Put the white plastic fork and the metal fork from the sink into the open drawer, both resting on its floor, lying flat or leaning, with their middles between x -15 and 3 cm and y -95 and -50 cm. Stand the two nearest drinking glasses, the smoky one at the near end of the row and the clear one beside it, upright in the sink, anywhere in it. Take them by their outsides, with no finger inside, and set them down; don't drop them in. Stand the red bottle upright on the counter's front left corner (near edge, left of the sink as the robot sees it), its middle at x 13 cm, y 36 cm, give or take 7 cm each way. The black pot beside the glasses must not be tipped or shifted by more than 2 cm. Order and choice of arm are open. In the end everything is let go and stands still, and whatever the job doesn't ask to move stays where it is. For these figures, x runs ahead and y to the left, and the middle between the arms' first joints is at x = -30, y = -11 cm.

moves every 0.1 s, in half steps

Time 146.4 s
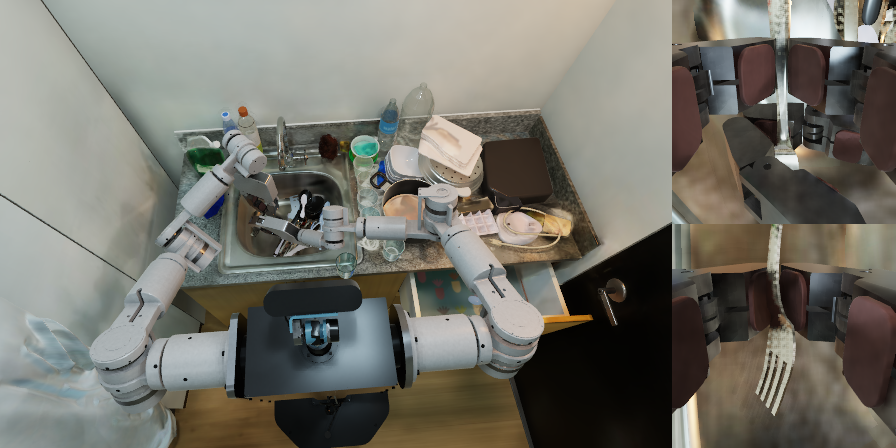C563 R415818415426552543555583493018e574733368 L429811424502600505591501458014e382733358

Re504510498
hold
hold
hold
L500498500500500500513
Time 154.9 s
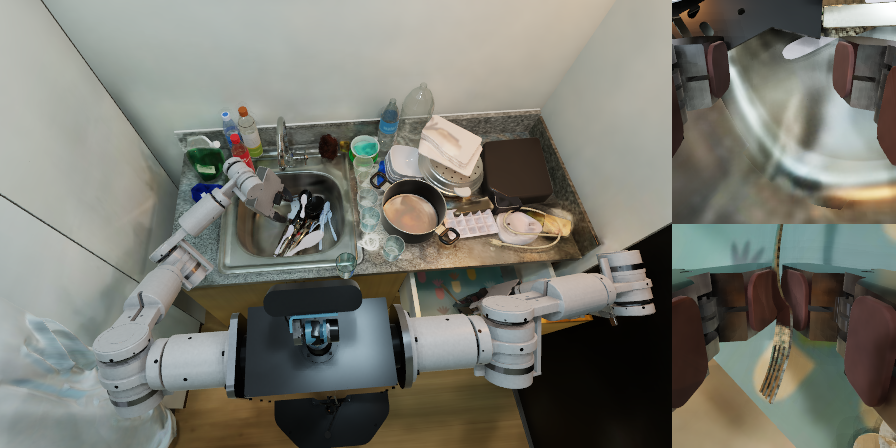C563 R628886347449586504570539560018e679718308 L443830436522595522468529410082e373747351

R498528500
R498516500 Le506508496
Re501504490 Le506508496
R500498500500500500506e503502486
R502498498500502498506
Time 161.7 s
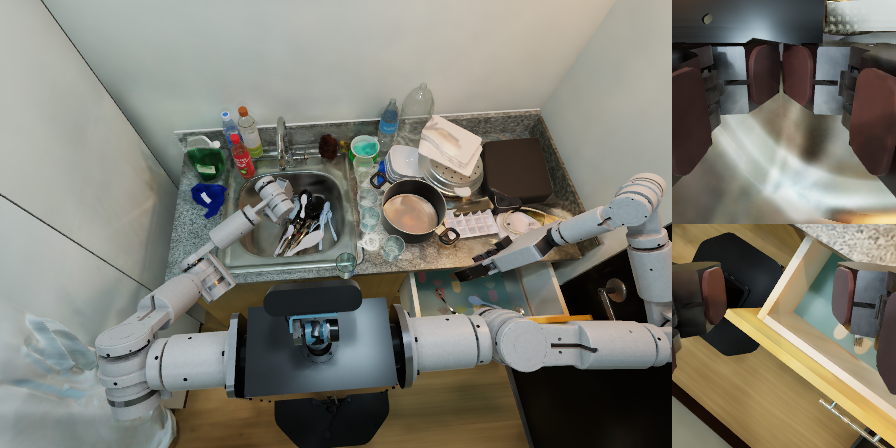C563 R598755343462592507578528556080e683701285 L445841438503595532461530413016e390758346

L500506500
hold
hold
L500504500
hold
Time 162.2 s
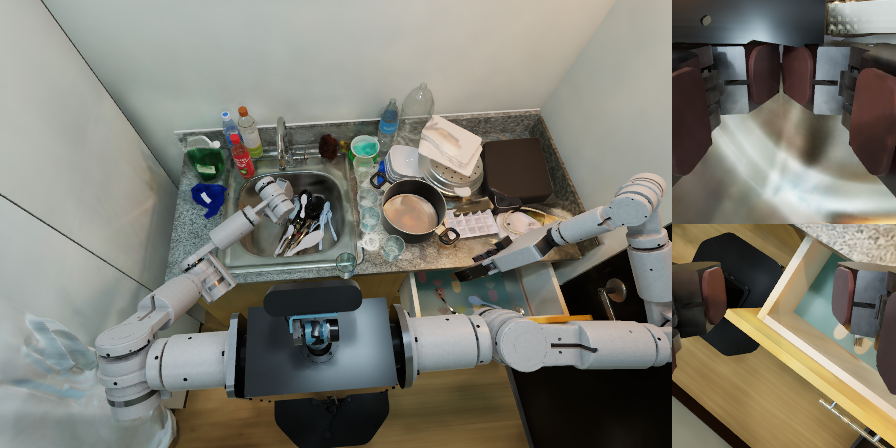C563 R598755343462592507578528556080e683701285 L445842438503595532461530413016e390758346

L500500500
hold
L500498500
L500496500
L500496500
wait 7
L488502497
L478502494500498500500
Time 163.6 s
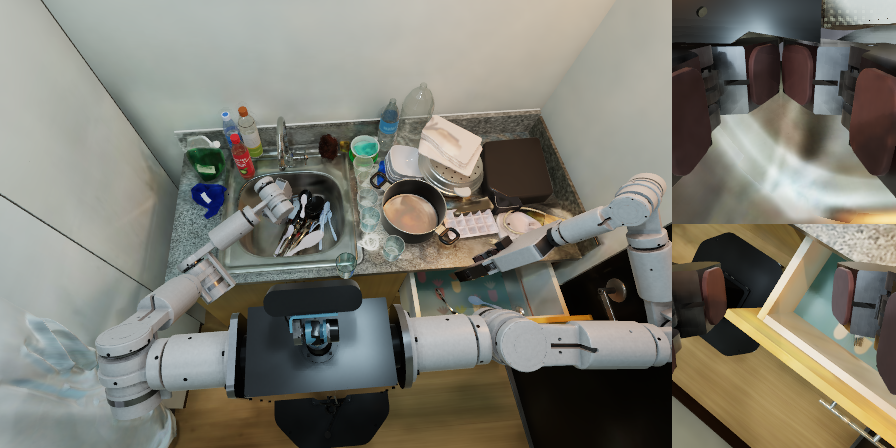C563 R598755343462592507578528556080e683701285 L443842438502595532461530413016e389759346

L484500497
L484500497500498500500
L474500496
L480502497500498500500
L480502497500496500500
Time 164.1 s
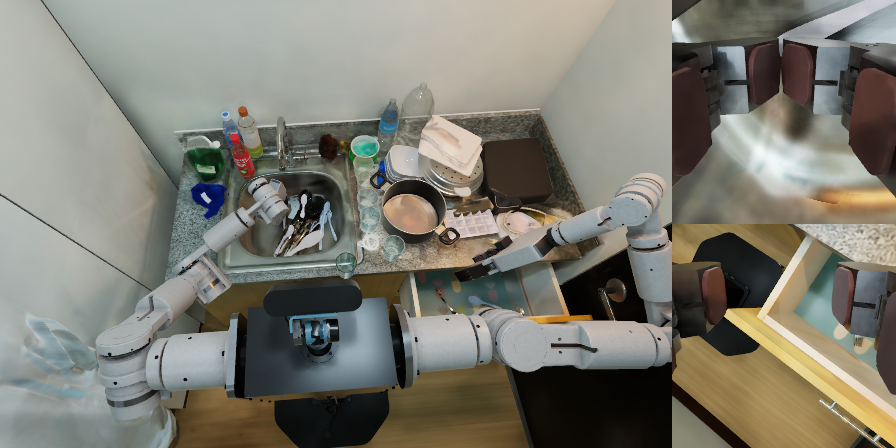C563 R598755343462592507578528556080e683701285 L438842437502595532462530412016e385760344

L476500496
L482502497
L482502497500496500500
L480500497
L482500497
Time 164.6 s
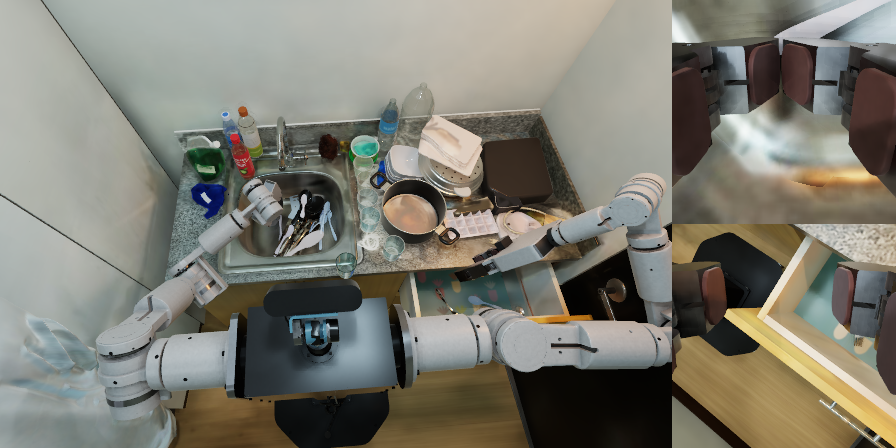C563 R598755343462592507578528556080e683701285 L433842436501595532464530412016e382762343

L482502497e497512490
L484502497500498500500e499512490
L486502495
L486500497500498500500
L490502497
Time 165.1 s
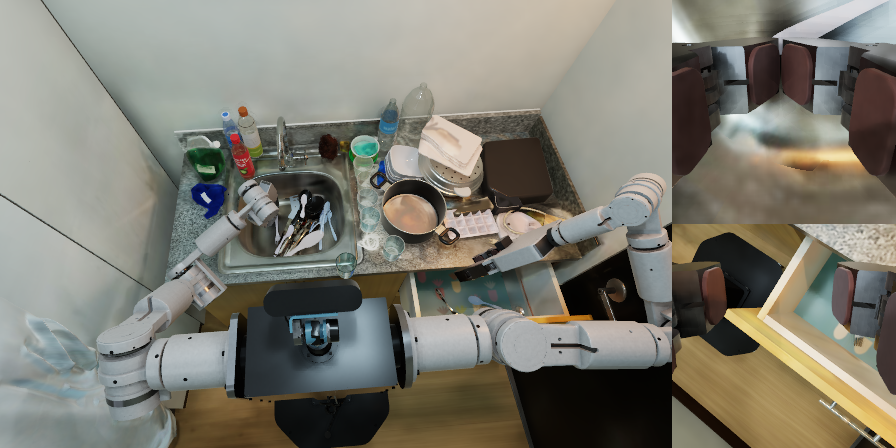C563 R598755343462592507578528556080e683701285 L429842435500595532465530411016e381763342

L492502499
L492500499
L490500497500498500500
L490502497
L492502499
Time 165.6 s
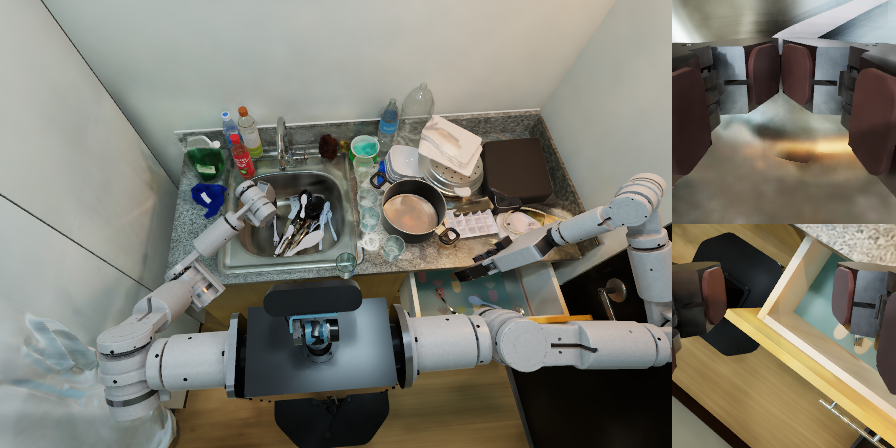C563 R598755343462592507578528556081e683701285 L427842435500595532466531411016e379764341

L492500499
L494500498
L494500498500498500500
hold
L496502500
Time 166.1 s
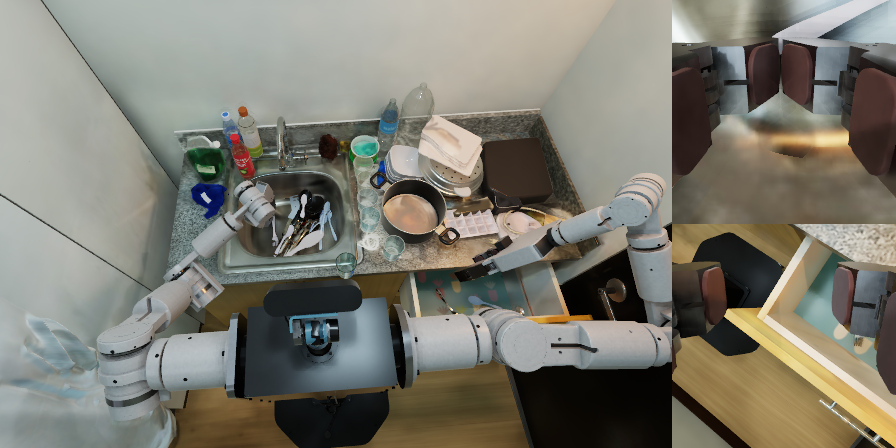C563 R598755343462592507578528556081e683701285 L425842435500595532467531411016e378764341

L496502500
L496500500
L494500500
L494502498
L494502498
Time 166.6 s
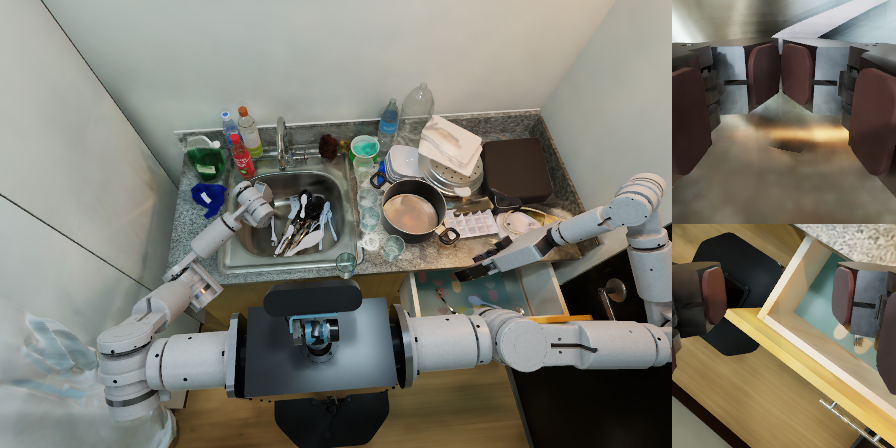C563 R598755343462592507578528556081e683701285 L424842435500595533467531411016e377765340

L494502500
L496500500500498500500
L496500498
L496500498
L496502500
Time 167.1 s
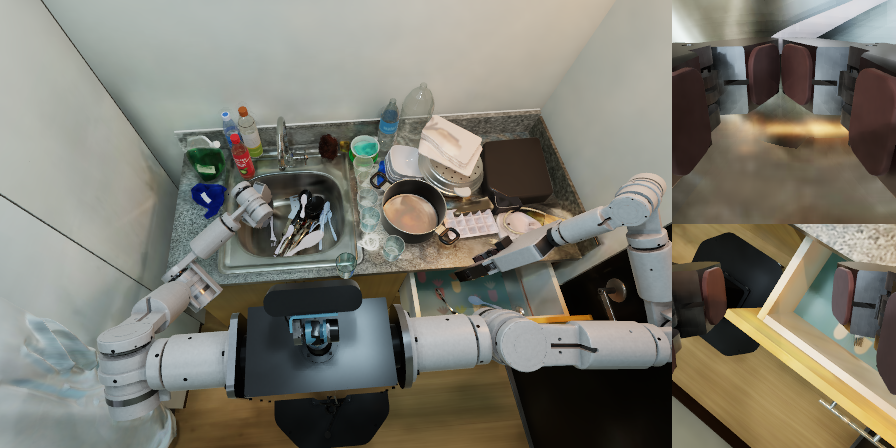C563 R598755343462592507578528556081e683701285 L423842434500595533467531411016e377765340

hold
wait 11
R483498513500502500500 L500490500
R468498524500504500500 L500480500
R441500544498508500500 L500476500
R419498562496510502500 L500476500500498500500
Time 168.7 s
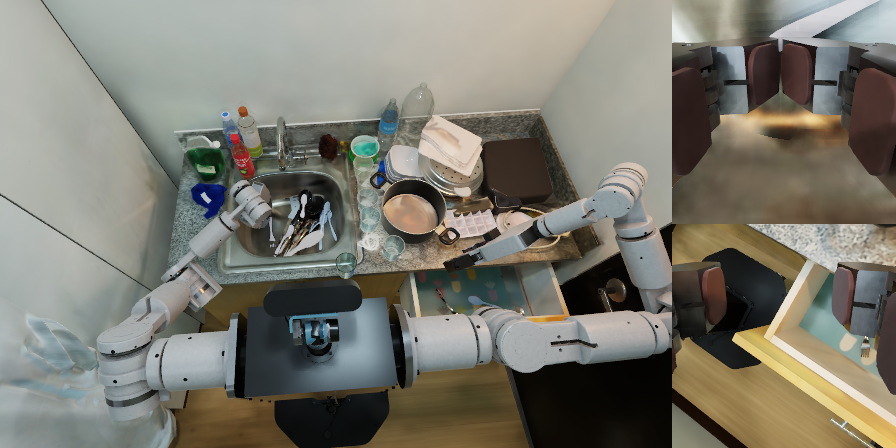C563 R591755350462592509581529551081e683698292 L422840433499595531467529410016e377764340

R404498571496510502500 L502484500500486498540
R394498576496512500500 L504494498498476496540
R388502574496512500500 L506496494497466492535
R386502572496512502500e444448608 L507494490497458492524
R383506565496514504500e436450597 L507492488497448490506
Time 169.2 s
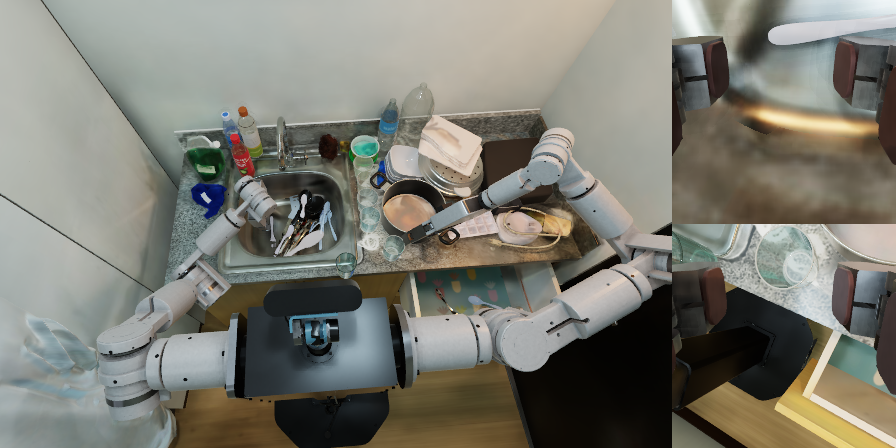C563 R559755372461591510587533537081e670685325 L423837431496596528500528404081e384764342

R383510561496518504500 L509492489495442488500
R378516553494518504500 L511492489495440488500e535482515
R374518549492520505500 L511490489495438490500e529478516
R373522539491522507500 L507490490495440490500
R371526532491522507500 L511490491495440488500
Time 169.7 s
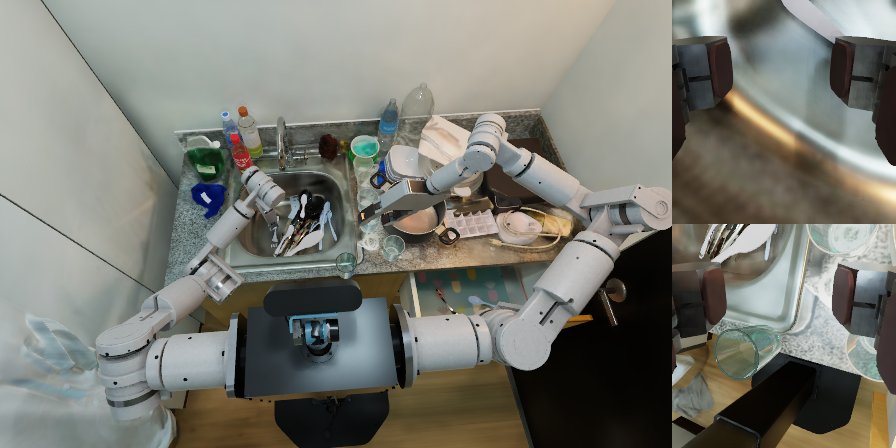C563 R526759387457589513590541515081e650678348 L425835428492598519557520421078e394760344

R378528527492522505500 L509492489495438488500
R386528523494522506500 L511492489495438488500e509476515
R404522519494516506500 L509492489495438488500e497474518
R425518514494512506500 L501488490495440490500
R449512510498510504500 L505490490497446492500
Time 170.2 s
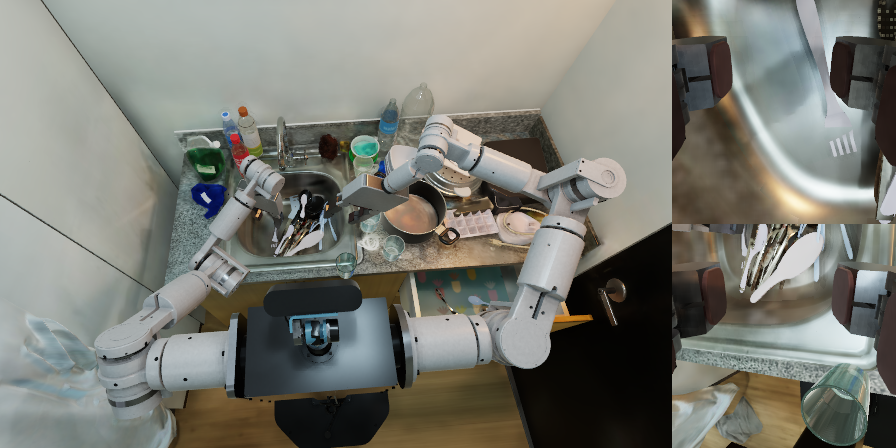C563 R500764393455588515589546497081e631677361 L427833425494599510594509467078e399755347

R468508504498506502500e473492510 L509492493497450492500
R484502503 L507494490497456492500e483486511
L505494492497462492500e471488512
L496496498498472496500
L502496498498476496500
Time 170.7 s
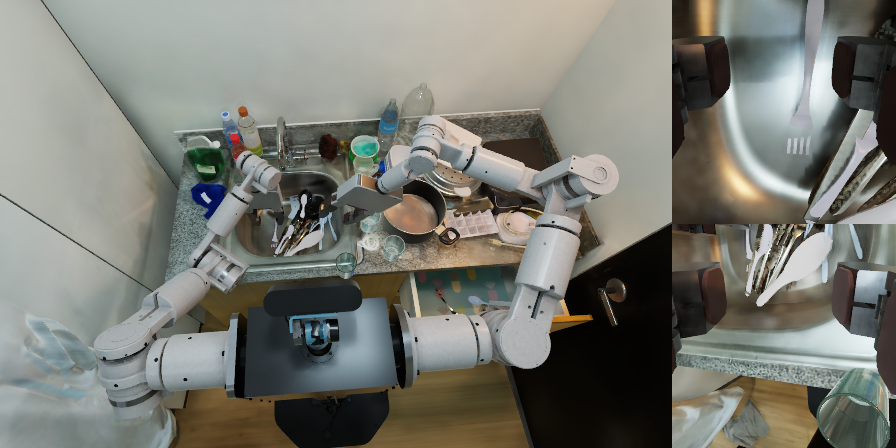C563 R497765394454588515588547495081e628676362 L428831423497600506600502503081e398753348

L502498496498484496500e481494507
L500498498500490498500e473494508
L494500502
hold
hold
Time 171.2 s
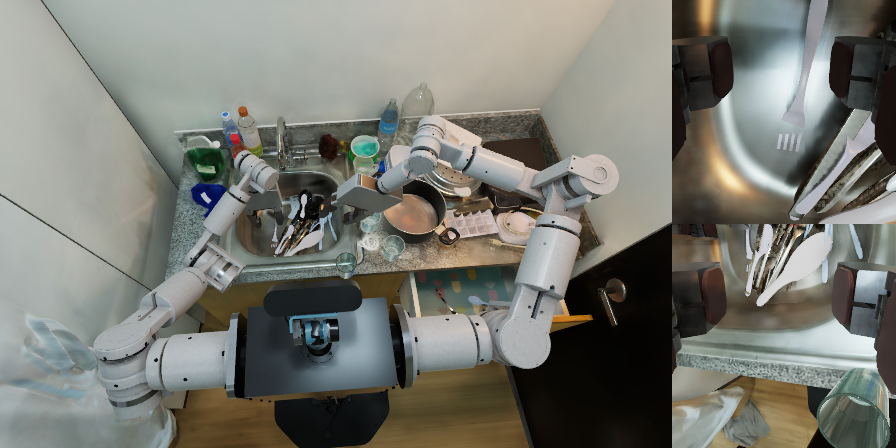C563 R497765394454588515588547495081e628676362 L428831422498600505599501511078e396753349

L500500500500500500505
hold
hold
hold
hold
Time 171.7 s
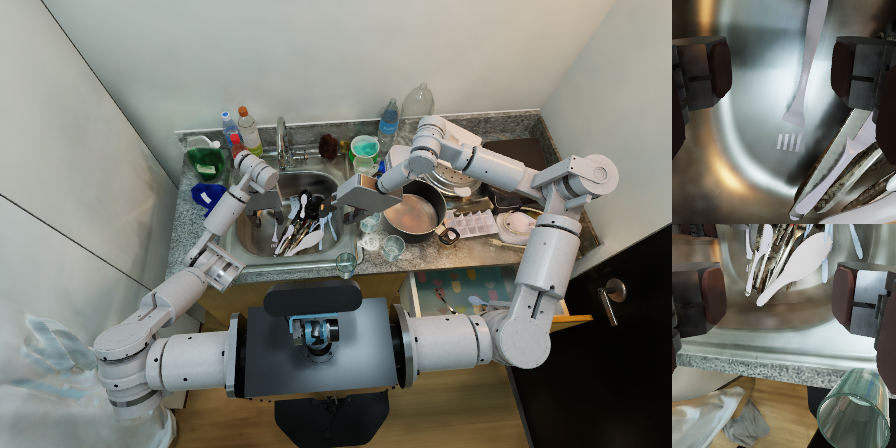C563 R497765394454588515588547495081e628676362 L428831422498600505599501511079e396753349

hold
hold
hold
hold
hold
